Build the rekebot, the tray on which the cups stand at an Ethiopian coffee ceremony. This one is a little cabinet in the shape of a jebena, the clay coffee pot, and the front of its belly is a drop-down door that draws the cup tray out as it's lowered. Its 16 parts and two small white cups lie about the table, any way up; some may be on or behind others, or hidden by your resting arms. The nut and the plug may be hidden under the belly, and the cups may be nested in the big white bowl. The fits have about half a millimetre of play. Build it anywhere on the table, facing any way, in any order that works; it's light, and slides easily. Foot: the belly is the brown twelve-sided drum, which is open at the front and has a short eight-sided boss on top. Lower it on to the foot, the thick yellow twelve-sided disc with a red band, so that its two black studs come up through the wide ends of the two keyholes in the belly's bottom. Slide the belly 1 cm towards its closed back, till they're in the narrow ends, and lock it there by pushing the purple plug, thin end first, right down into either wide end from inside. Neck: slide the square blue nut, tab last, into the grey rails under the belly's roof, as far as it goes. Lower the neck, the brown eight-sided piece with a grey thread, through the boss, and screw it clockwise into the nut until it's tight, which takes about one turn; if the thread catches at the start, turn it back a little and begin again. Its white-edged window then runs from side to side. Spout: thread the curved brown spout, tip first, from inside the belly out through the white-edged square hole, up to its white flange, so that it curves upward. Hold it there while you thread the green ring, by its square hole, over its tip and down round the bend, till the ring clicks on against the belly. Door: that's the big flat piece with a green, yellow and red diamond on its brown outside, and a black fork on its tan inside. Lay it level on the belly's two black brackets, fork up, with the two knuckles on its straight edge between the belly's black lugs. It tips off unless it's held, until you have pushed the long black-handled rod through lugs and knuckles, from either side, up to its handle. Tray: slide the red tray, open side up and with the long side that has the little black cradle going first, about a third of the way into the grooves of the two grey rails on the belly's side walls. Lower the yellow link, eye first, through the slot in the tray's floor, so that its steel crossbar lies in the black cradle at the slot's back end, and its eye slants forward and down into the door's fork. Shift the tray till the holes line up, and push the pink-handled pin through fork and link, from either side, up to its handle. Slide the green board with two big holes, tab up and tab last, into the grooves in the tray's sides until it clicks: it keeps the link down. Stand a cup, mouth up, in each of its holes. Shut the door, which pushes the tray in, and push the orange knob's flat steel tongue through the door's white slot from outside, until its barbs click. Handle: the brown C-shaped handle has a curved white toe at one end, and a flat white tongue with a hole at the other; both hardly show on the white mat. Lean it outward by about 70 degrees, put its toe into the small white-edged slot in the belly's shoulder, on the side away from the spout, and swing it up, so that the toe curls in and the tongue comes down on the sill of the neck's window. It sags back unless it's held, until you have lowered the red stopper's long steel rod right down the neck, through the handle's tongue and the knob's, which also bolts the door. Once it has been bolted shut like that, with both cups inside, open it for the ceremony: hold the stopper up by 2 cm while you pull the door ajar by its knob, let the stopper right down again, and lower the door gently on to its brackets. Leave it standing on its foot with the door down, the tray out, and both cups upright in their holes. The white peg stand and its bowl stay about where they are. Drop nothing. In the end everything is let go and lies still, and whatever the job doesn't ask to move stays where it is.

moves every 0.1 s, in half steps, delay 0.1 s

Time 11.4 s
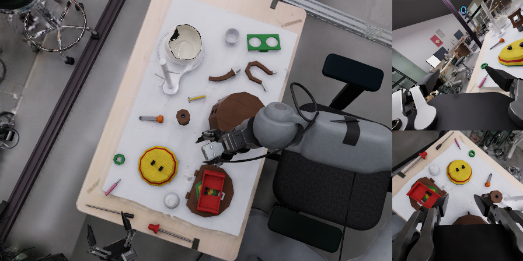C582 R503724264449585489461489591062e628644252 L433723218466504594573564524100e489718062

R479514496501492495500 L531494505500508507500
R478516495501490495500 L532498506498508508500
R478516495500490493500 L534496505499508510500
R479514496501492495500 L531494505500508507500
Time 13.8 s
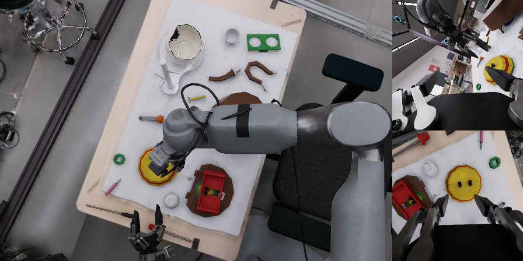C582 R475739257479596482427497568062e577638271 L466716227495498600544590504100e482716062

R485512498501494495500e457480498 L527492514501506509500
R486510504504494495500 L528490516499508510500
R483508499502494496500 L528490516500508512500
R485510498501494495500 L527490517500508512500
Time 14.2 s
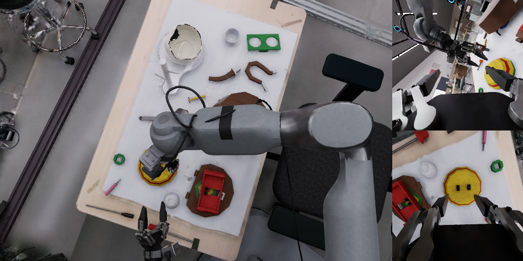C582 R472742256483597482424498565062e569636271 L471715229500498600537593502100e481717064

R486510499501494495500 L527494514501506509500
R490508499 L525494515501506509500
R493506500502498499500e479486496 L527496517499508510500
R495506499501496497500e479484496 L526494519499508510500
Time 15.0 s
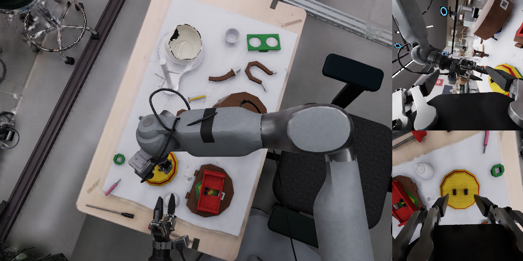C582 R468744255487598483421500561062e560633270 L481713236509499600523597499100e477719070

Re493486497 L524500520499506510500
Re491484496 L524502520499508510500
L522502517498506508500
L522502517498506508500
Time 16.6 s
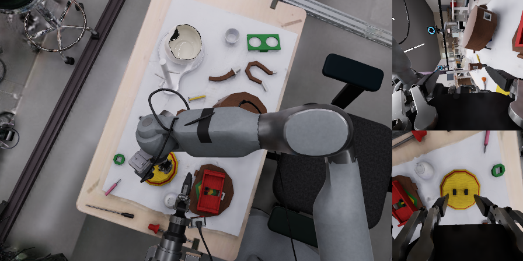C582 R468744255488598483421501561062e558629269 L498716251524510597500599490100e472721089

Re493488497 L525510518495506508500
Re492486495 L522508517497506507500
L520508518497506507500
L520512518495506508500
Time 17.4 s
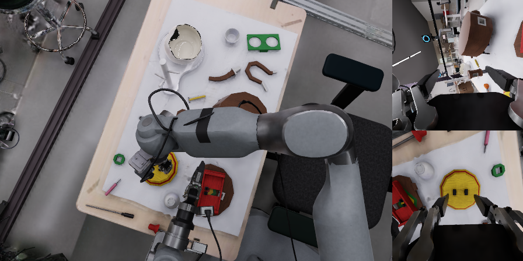C582 R468744255488598483421501561062e557628268 L506720258529518594489598485100e470722099

L520512518498506508500e478488530
Re492488495 L522514517496506509500
Re492486495 L523512519495506508500
L522510517497506507500
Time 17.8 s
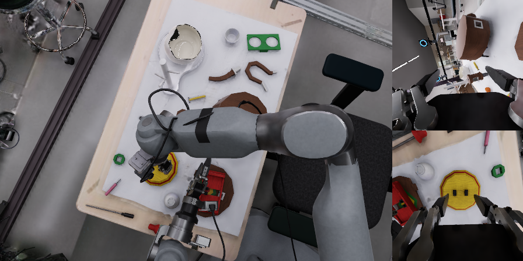C582 R468744255487598482421501561062e556627268 L510722261532521592483597483100e467720104

L519512516495506508500
L521516515495508508500e479486531
L523512519497508507500e476482533
L520514518495506508500
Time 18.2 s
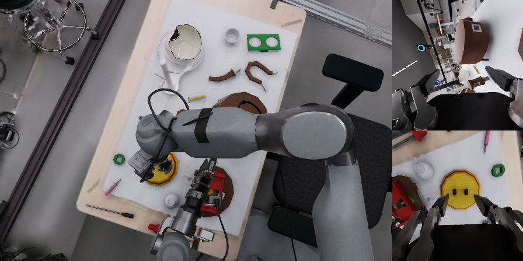C582 R468744255488598483421501561062e556626268 L514724265535525590478596482100e465719110

L519512516495506508500
L521512515495506508500
L518514515495506508500
Re493490497 L520512514497506507500e480480529
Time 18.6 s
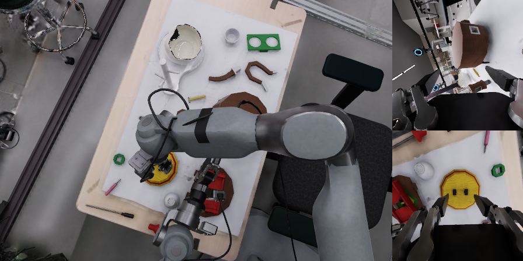C582 R468744255488598483421501561062e556626268 L519727268538530587472594480100e463716117

Re492488495 L514512512497504507500e474478527
L514510512498504508500
L515510510497504507500
L511508507
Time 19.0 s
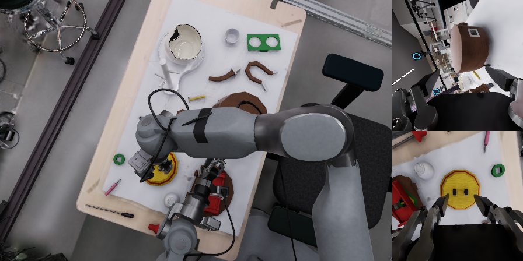C582 R468744255487598483421501561062e555625267 L521729270538533586468592479100e461714121

L509508506498504504500
L510508505499504505500e482480520
L510506508e477478521
L509508506499504505500
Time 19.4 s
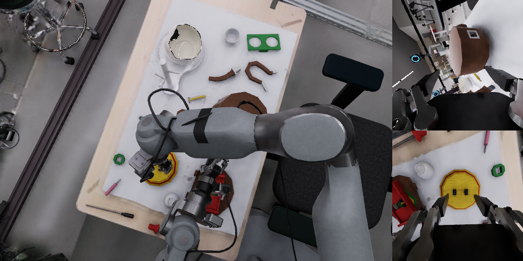C582 R468744255488598483421501561062e555625267 L523730272539535585465591479100e459712125

L508508505498504504500
L508506505498502504500
L508506505
L508506505498502504500e489484516
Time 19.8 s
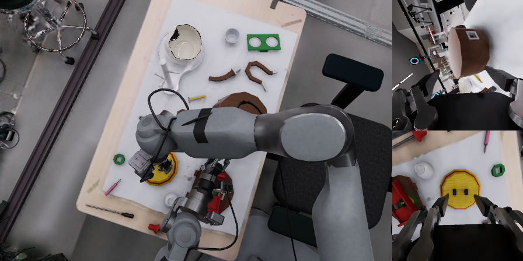C582 R468744255488598483421501561062e555624267 L525731273540537584462590478100e458710127

Re493490497 L506506506e483480518
Re492490495 L506506506499504505500
L508506505
L508506505
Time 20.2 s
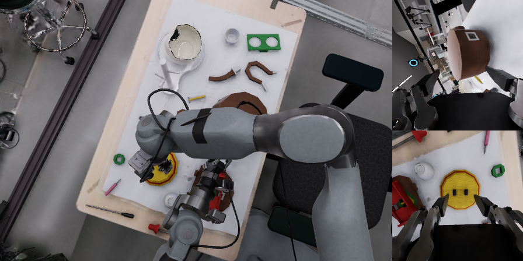C582 R468744255487598483420501561062e554623267 L526732274540539583460589478100e456707130

L508506505498502504500
L508506505e492484517
L505502504e488486512
hold
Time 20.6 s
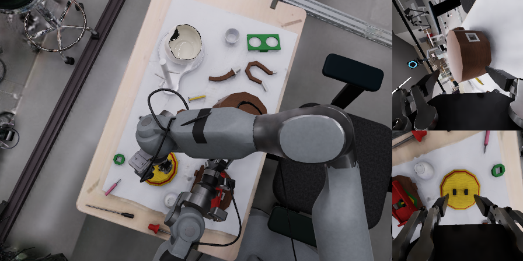C582 R468744255488598483421501561062e554623267 L527732275540540582458588477100e456706133

hold
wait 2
L498510501
L498518504
L498524504
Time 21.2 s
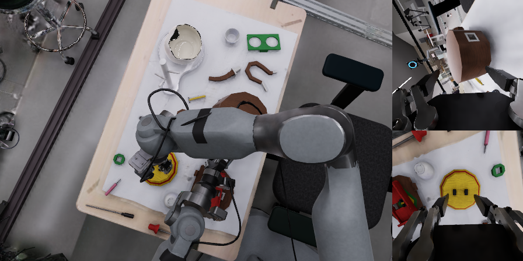C582 R468744255488598483421501561062e554623267 L527733276540540582458588478100e455705133

L500518500
R501506497 L502514499e492492502
R501512497500498500500 L500514500e490490503
R502516496 L497514502501502502500
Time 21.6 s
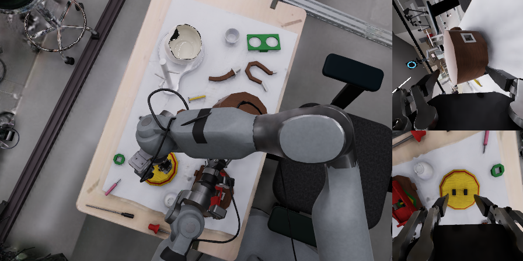C582 R468745255487598483420500560062e554624267 L527736276541540582458588478100e455705134

R502516499 L495514503
R503514501 L496512500
R502514499 L498510501
R502512499 L500508500
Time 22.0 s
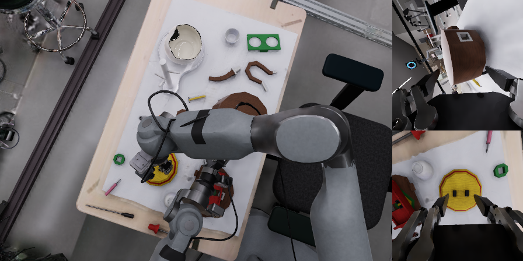C582 R468747255487598483420500560062e553625267 L526738277541540582458588478100e455704134

R500510500 L502508499
R500508500 L502508499
R500510500 L502510499
R501510497 L502512499501500497500e495494503
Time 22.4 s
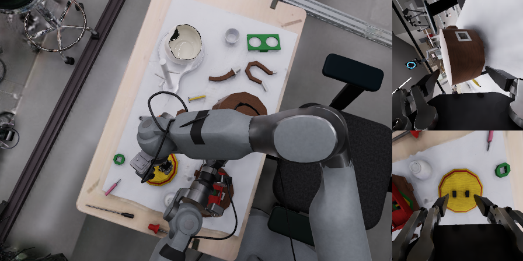C582 R468749255487598483420500560062e552626267 L526739277541540582458588478100e455704134

R501512497 L502512499e493492504
R499512498 L496514500
R499510498 L494512501
R499510498 L497512502
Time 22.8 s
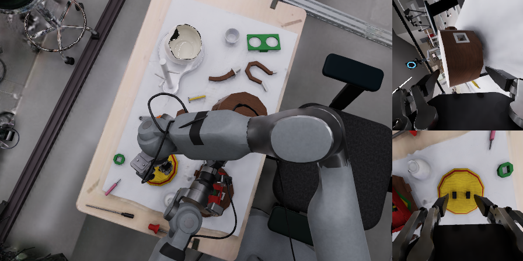C582 R467751254488598483420500560062e552627267 L526741277541539582459589479100e454704135

R499510498 L498510501
R501508497 L500508500
R500504500500498500460 L502506499
R500502500500498500460 L503504498
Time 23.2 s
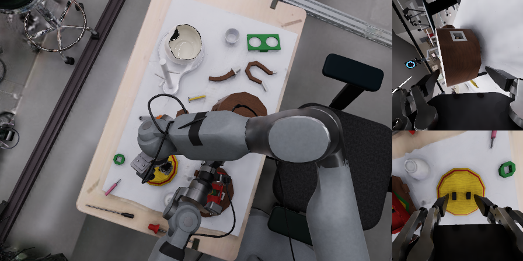C582 R467752254487598483420500560056e551627267 L525742278541539583459589479100e454704135

R502502499502500499460 L505502497
R502502499502500499460 L503502498
R502502499500500500460
R502502499500500500460
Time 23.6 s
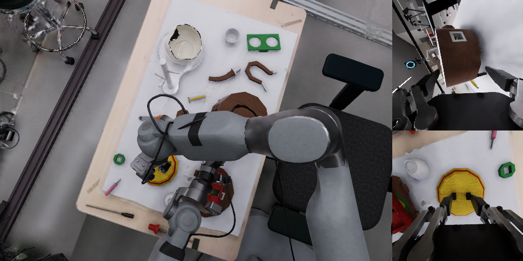C582 R467752254488598483420500560044e551627267 L525743278541539583459589479100e454704135

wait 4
R501494502500494500490 L504502502503502498500
R502488503500488500490 L506502506507502496500
R501486506500490500490 L502508503505502497500
R495488510500482500490 L503508505507502496500
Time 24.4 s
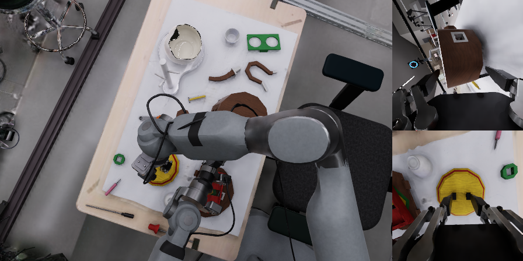C582 R468752254489598482417501555044e550627267 L526743278543535583460590482100e455704135

R494492513500470500490 L503506510509502495500
R493494516501466502490 L504508507509502495500
R496496516501468502490 L502506508509502495500
R496496512500482500490 L500506504
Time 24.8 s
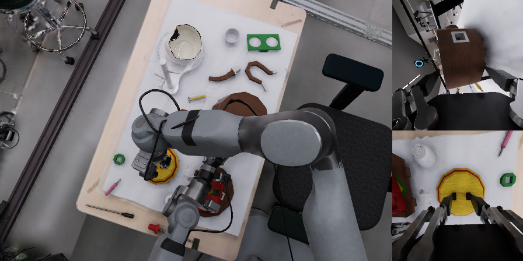C582 R468751256492598480407500536044e547626266 L528743280546528585463592489100e457706135

R495496510500486500490 L500506504502500496500
R496496509500480500490 L504502507505502497500
R497496511500478500490 L504504507505502497500e502496511
R496496512500480500490 L502504508505502497500
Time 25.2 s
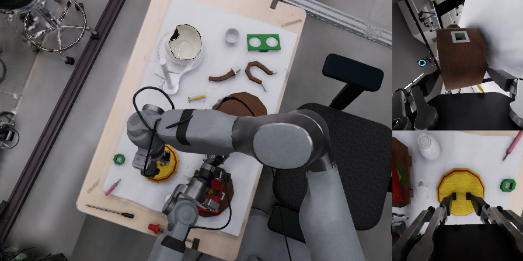C582 R468751257496598479402500522044e544627265 L529743281547524585466594493100e458706136

R496496512500482500490 L499504510505502497500
R496496509501482502490 L499502510505500497500
R496496509501484502490 L500504507
R496498505500492500490 L502504503
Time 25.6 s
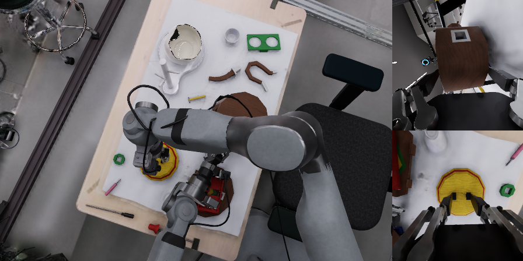C582 R468751259498598479400500508044e542628264 L529743283549520585468595497100e459706137

R496502505
R498504504
R497506502
R497502502
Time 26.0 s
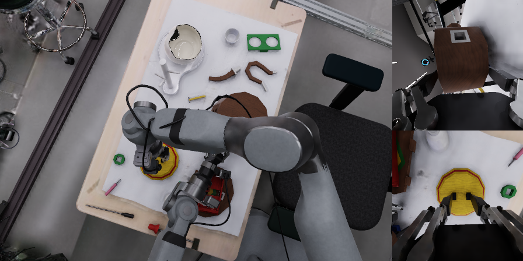C582 R468752259499598479400500506044e541628264 L529744283549519585468595497100e460706137

hold
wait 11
R497500502500500500519
R497500502500500500519
R498500501500500500516
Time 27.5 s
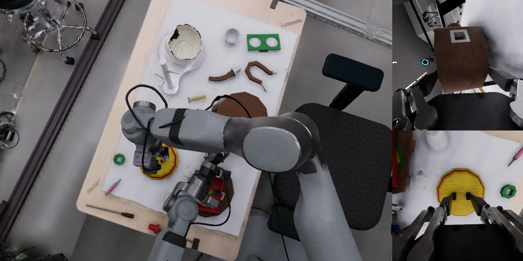C582 R467752260499598479400500506050e541628264 L529744283549519585468595497100e460706137

R500498500500498500505
hold
hold
hold
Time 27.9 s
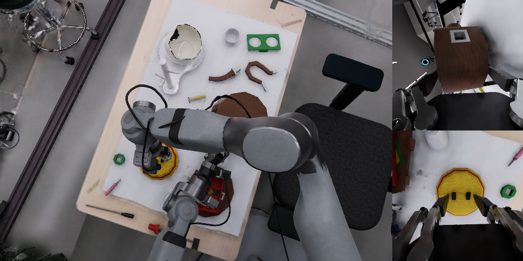C582 R467753260499598478400500505061e540629264 L529744283549519585468595497100e459706138

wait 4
L501490502500502500500
L502482503500504500500
L503476505500506500500
L503474505
L501480506502502499460
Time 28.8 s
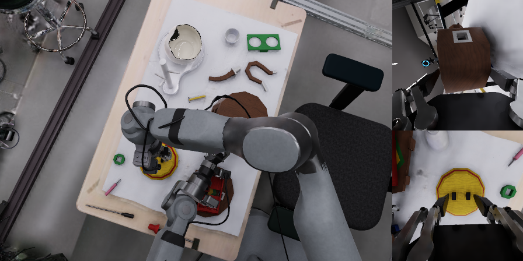C582 R467752260499598478400500505061e540629264 L530742283551520584468595497100e459705138

L500486504502502499460
L499490503500502500460
L499490503500500500460
L499490503502500499460
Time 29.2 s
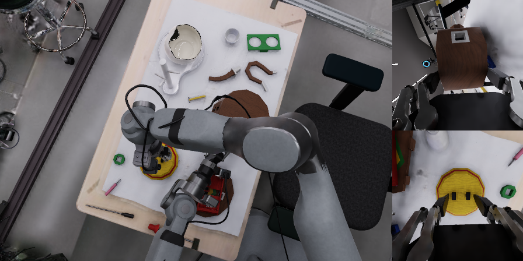C582 R467752260499598478400500505061e540629264 L530741283552520583468595497089e458705139

L499492503502500499460
L499492503
L499492503
L499492503
L501492502
L501492502
L499490503
L501490502
L501492502
L501492502
L499490503
L499490503
L501492502
L501492502
L499472503
L499454503
L498436501
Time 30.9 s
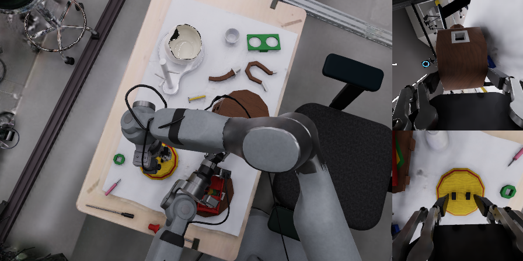C582 R467752260499598478400500505061e540629264 L530740283551521583467594496089e458704139

L499426498
L498420492
L494416487
L496438493
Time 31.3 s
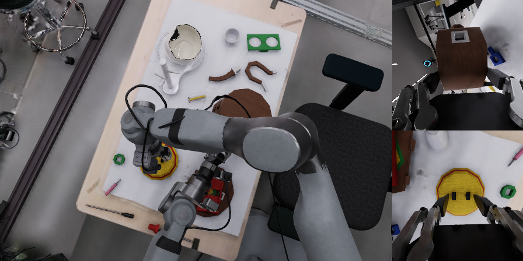C582 R467752260499598478400500505061e540629264 L529730281551522583467594495089e454702137

L498462501
L499482503
L498484504
L499484503
L499484503
L500484504
L500484504
L500484504
L500484504
L500484504
L498484504
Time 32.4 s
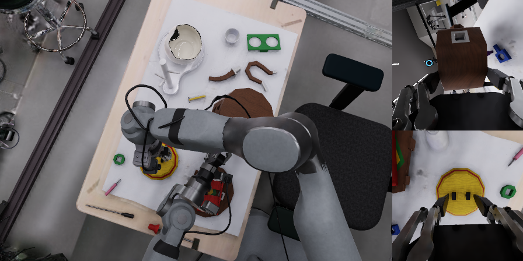C582 R467752260499598478400500505061e540629264 L529725280552521583468595497089e452701136

L499488503
L500494500
L500496500
L500496500
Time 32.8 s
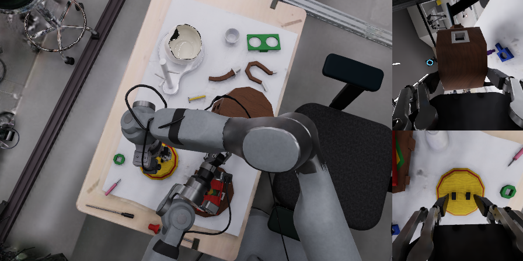C582 R467752260499598478400500505061e541628264 L529724281552520583468595497089e452701136

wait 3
R499488503
R500476504
R499470505
R501472506
R502474503499502503500
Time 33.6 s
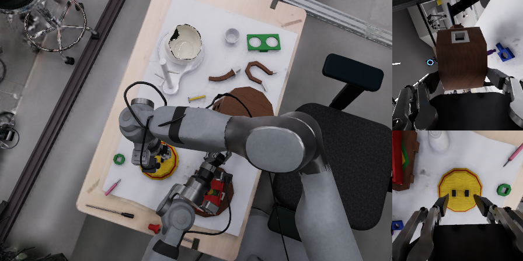C582 R467748261499598479400500505061e542626264 L529724281552520583468595497089e452701136

R507474503498504504500
R509474504499504505500
R510474505499504505500
R512474504497504507500
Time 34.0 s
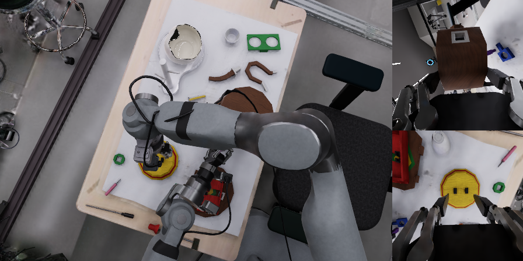C582 R468743262496597478400497507061e546623265 L529724281552520583468595497089e452701136

R512476504497504507500
R511476503497504507473
R511476503497506507473
R512476504497506507482
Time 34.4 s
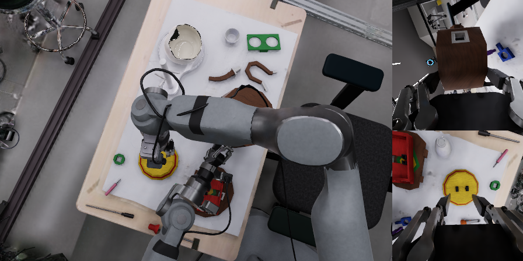C582 R471737263491597477401493510046e554621266 L529724281552520583468595497089e452701136

R514474503498506508495
R514478503498504508500
R515478505497504507500
R514478503495506508500
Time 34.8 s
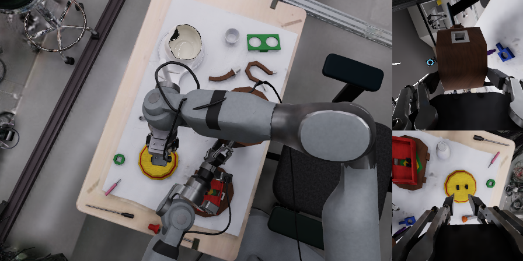C582 R473732264485596476402488513035e562619267 L529724281552520583468595497089e452701136

R514476503495506508500
R516476504496504509500
R514478503498504508500
R515478505497506507500
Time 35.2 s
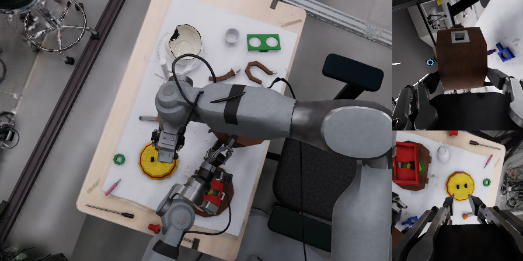C582 R476727265478594474403483517035e570619268 L529724281552520583468595497089e452701136

R514478503497506507500
R515476505496506509500
R516478504496506509500e552514501
R515480505496506509500
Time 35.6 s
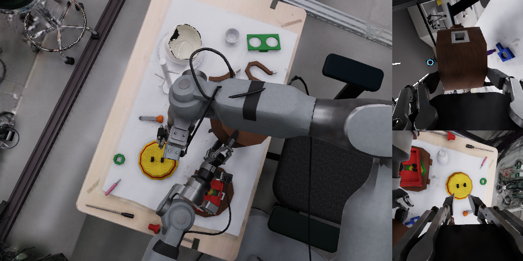C582 R478723267472592473405477521035e579619268 L529724281552520583468595497089e452701136

R514478503496506509500
R515476505496506509500
R515476505496506509500
R515476505496506509500
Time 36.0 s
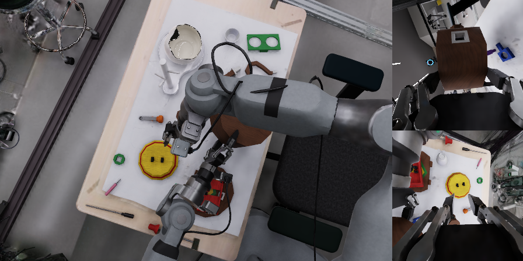C582 R482717268464589472408472527035e590622267 L529724281552520583468595497089e452701136

R514478503496504509500
R515480505496504509500
R518480506496506509500
R518478506496508509500
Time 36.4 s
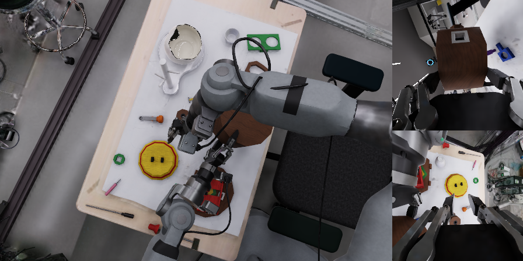C582 R484713270458586471411467530035e597624266 L529724281552520583468595497089e452701136

R518478506496506509500
R516482504496506509500
R518482506496506509500
R518480506495506510500
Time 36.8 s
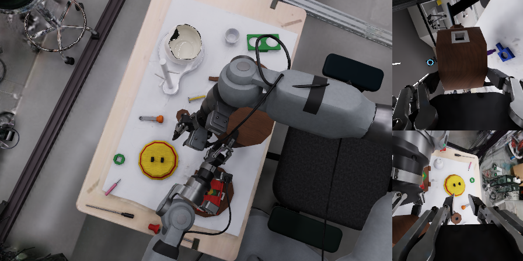C582 R488709271451582471415462535035e606628263 L529724281552520583468595497089e452701136

R518478506496506512500
R518478506496508512500
R516480504497506511500
R518482506497506511500
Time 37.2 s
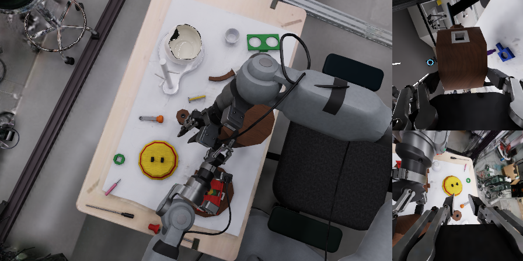C582 R491705273443577472420456541035e615633260 L529724281552520583468595497089e452701136

R518480506496508512500
R519480507496508512500
R519480507496506512500
R518482506495506510500
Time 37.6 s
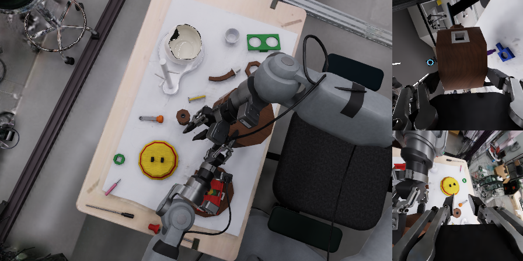C582 R495701275436572473426451546035e623640256 L529724281552520583468595497089e452701136

R519482507495508510500
R519480507496508512500
R520480509497508514500
R519480507497508514500
